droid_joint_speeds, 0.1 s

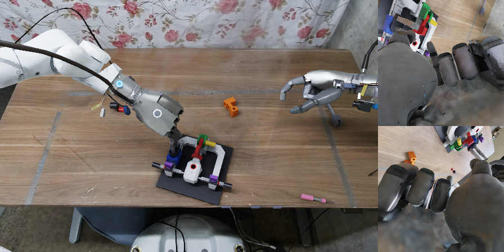R joints -40 -69 -13 -81 29 25 62, 493 -284 263, -32 66 -68, -95 -21 23, 43, tips -55 -127 240, -53 -180 241, -18 -133 140, 0 -134 138, 15 -145 126. L joints -49 50 117 -100 85 -40 52, 446 49 221, 43 -28 -86, -38 -92 11, 26, tips -61 146 218, -61 180 218, -27 150 121, -12 153 121, 8 162 108. Camera 32 1 866, 55 -1 -84, -1 -100 0

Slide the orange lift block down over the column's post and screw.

[0.00, 0.00, 0.00, 0.00, 0.00, 0.00, 0.00, 0.52, 0.000, 0.000, 0.000, 0.000, 0.000, 0.000, 0.000, 0.000, 0.000, 0.000, 0.000, 0.000, 0.000, 0.000, 0.000, 0.02, -0.09, -0.12, -0.13, -0.58, 0.09, -0.89, 0.56, -0.021, -0.041, 0.014, -0.021, 0.048, 0.014, 0.000, 0.000, 0.000, 0.000, 0.000, 0.000, 0.000, 0.000, 0.000]
